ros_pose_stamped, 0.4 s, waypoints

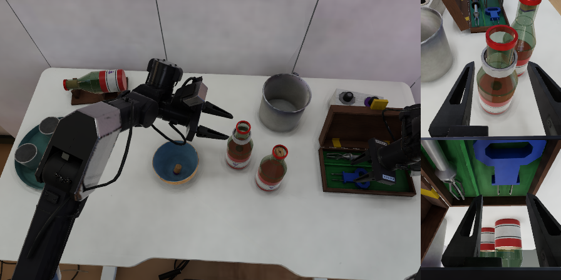R 374 -368 54, 2 42 -91, -100 3 -1, 44. L 429 -25 165, -15 -95 -26, -99 15 2, 55. Camera 52 -4 790, 48 2 -88, 4 -100 0
right_pose: {position: {x: 0.3741, y: -0.3676, z: 0.0543}, orientation: {x: -0.681, y: 0.701, z: 0.145, w: 0.157}}
right_gripper: {position: 0.0441}
left_pose: {position: {x: 0.4293, y: -0.0245, z: 0.1652}, orientation: {x: 0.524, y: -0.596, z: 0.391, w: 0.466}}
left_gripper: {position: 0.0548}

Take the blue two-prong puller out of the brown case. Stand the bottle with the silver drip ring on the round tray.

right_pose: {position: {x: 0.3725, y: -0.3668, z: 0.0212}, orientation: {x: -0.678, y: 0.702, z: 0.152, w: 0.156}}
right_gripper: {position: 0.0426}
left_pose: {position: {x: 0.4221, y: -0.0626, z: 0.1625}, orientation: {x: 0.516, y: -0.602, z: 0.390, w: 0.468}}
left_gripper: {position: 0.0542}
